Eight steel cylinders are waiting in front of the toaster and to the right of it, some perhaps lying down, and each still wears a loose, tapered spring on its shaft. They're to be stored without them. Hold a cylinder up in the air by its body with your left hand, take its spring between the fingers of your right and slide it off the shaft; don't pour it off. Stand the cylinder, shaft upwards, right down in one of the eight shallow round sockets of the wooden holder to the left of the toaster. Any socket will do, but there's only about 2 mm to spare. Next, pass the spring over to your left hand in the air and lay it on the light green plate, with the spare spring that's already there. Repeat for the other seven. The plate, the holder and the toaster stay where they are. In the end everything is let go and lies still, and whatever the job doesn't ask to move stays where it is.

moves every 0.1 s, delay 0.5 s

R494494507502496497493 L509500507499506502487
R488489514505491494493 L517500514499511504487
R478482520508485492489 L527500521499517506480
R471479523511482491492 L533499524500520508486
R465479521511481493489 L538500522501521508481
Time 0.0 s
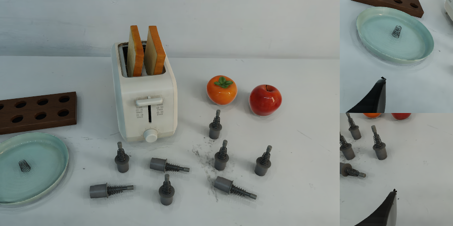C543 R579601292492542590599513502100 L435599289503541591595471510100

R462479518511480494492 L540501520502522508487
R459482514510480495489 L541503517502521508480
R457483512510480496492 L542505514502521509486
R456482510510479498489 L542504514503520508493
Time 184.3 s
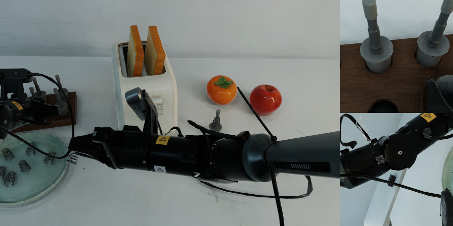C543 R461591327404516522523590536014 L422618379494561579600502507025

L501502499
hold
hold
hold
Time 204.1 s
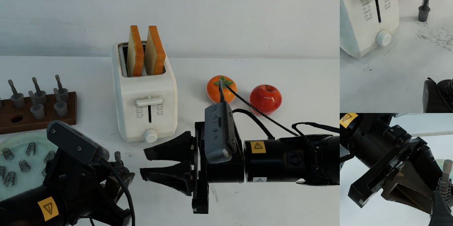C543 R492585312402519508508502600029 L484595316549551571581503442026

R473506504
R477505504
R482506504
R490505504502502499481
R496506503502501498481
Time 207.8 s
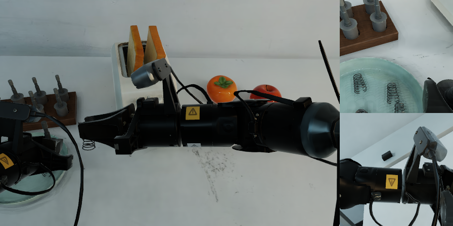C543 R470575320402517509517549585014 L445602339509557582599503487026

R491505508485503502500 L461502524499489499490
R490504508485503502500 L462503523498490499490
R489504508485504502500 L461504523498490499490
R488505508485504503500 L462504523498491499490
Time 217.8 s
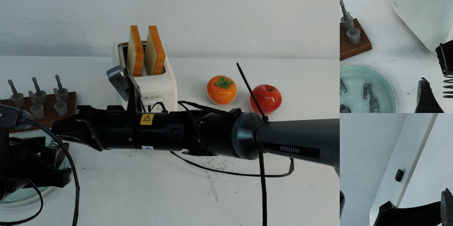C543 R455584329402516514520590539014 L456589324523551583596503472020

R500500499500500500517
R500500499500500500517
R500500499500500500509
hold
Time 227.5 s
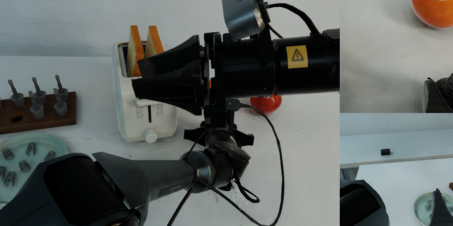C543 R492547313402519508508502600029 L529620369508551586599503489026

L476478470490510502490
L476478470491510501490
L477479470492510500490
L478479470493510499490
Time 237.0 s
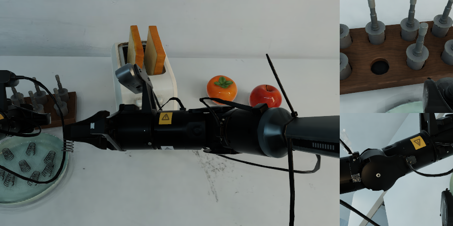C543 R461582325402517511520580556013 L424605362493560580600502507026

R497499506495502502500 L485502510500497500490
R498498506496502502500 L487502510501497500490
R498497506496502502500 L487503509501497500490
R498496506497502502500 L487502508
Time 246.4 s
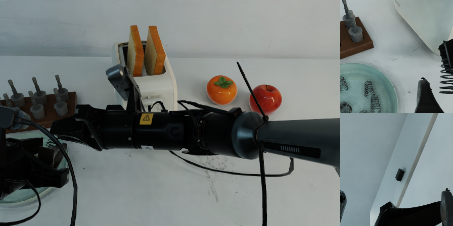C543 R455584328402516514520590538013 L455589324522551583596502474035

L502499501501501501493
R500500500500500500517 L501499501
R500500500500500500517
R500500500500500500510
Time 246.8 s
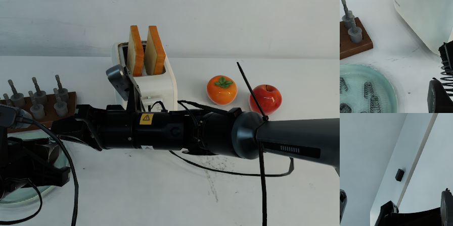C543 R455584329402516514520590538013 L455589324522552583596502473017

hold
hold
hold
R503500501 L490502503498496500490
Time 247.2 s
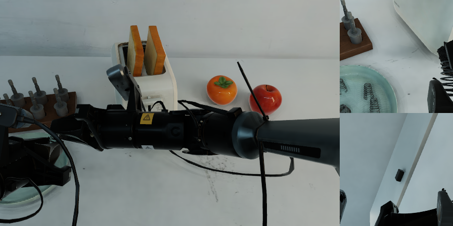C543 R455584329402516514520590538029 L455588325522551583596502473017

R506500501 L479504505497492500490
R508499500 L471511506493489501490
R509499499 L466519505489488502490
R509498498 L466526502485488502490
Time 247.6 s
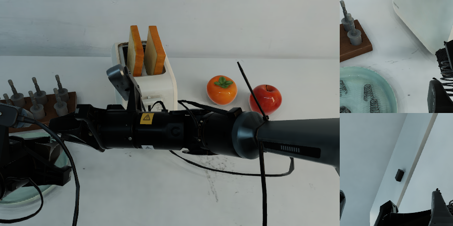C543 R455584329402516514520590538029 L456588325522551583596503473017

R509496496 L467530500482488501490
R509496495 L468531499481488501490
R510496494 L468531499480488500490
R510496494 L468532499480488500490
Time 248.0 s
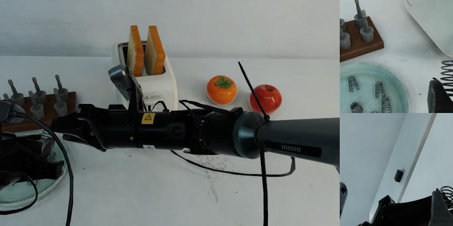C543 R457585330403517515521590537029 L447591327513556582598502483017

R511496494 L469532498480489500490
R511496495 L471533497481489499490
R512496495 L472533497481490499490
R512497494 L480531496486493499490
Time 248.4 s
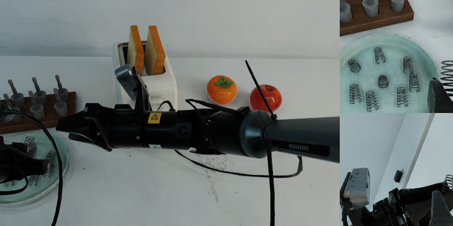C543 R459584329403517515521591536029 L438599328504570572600501494017

R512497493 L487528496491495499490
R511497493 L494528496495498500490
R511497493 L497528497
R511496494 L498526496
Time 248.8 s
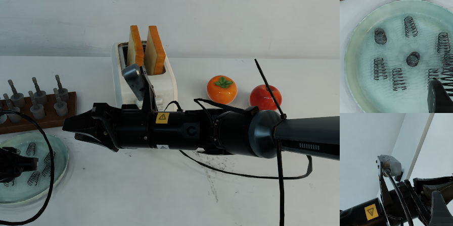C543 R462583329403517515521591536029 L429609328496583556600501505017

R511497494 L498522496
R512497494 L498514496499499500514
R512497493 L499508496499499500508
R511497493 L498496495
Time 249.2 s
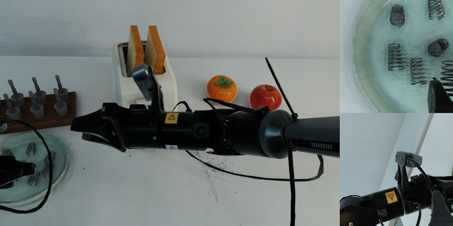C543 R465583329403516516521591536029 L426618328495587550600501508017

R511497493 L497487493
R510497493 L497479493
R510497494 L498472495
R509497494 L498468496502498499500
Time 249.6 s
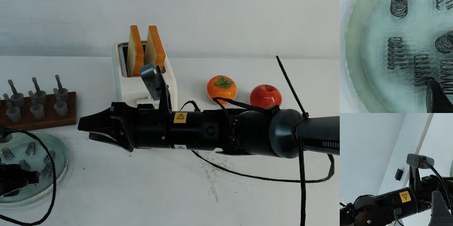C543 R469582328403516516521591536029 L426622329495586550600501508026

R508498494 L498466495505498499500
R507498493 L498466494507498500511
R507498493 L498469494507499500511
R506498494 L498474495506499500506
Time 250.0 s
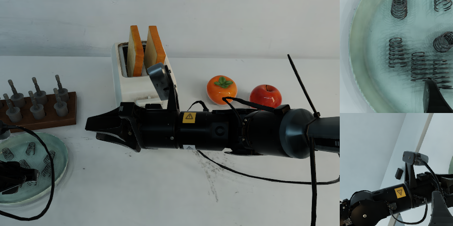C543 R471582328403516516521591536029 L426616328494587549600502508025

R505498494 L498483495503499500500
R504498494 L499485496503499500513
R504498494 L499486496503499500513
R504498494 L498486496503499500506
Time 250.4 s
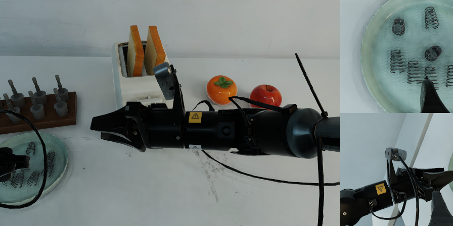C543 R473582327403516516521591536029 L426607328494583555600502508035

R504499495 L498488496
R504499494 L498488496502499500500
R504499494 L498488496503500500500
R504498494 L498488496503500500500
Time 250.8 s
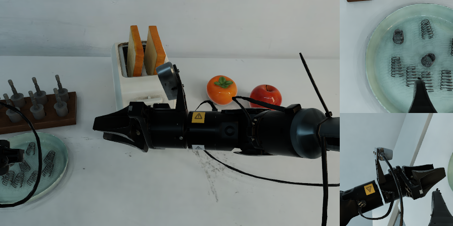C543 R474581327403516516521591536029 L426602328494581559600502509047

R503498495 L498491496
R502498495 L499495497
R502499494 L499497497
R502499495 L499497497
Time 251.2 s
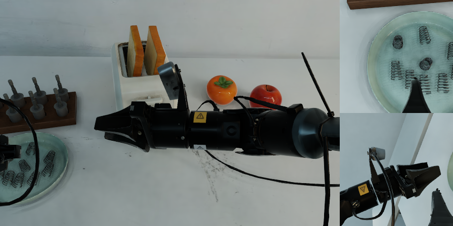C543 R474581327403516516521591536029 L426599328493579561600502509048

R502499496 L499497497
R501499497 L499498497
L499498497
L499499498
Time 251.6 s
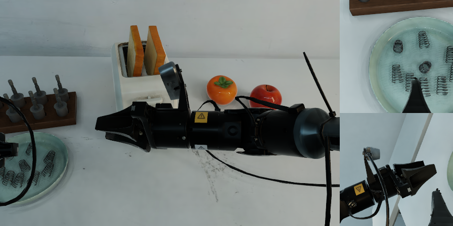C543 R474581327402516515521591536029 L426597328493578563600502508048

hold
hold
hold
hold
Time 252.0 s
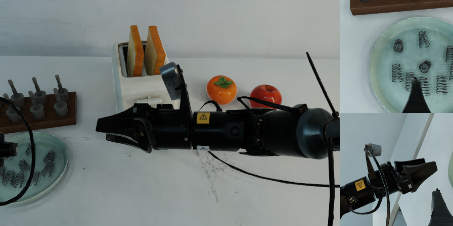C543 R475581326402516514520590538029 L426597327493578563600502509048

hold
hold
hold
hold
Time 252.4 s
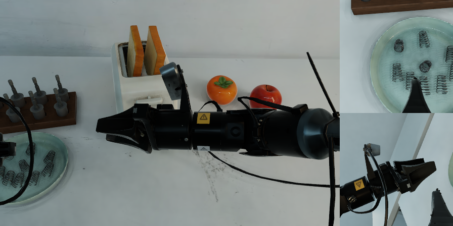C543 R475581326402516514520590538029 L425596327493578563600501509048

hold
hold
hold
hold
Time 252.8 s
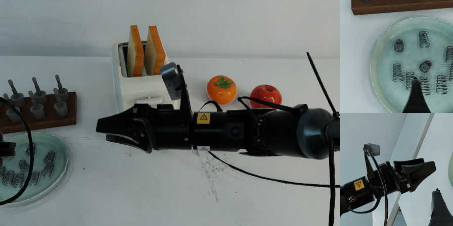C543 R475581326402516514520590538029 L425596327493578563600501509048

hold
hold
hold
hold
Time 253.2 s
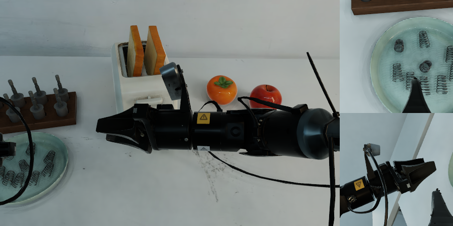C543 R475581326402516514520590538029 L425596327493578563600501509048

done
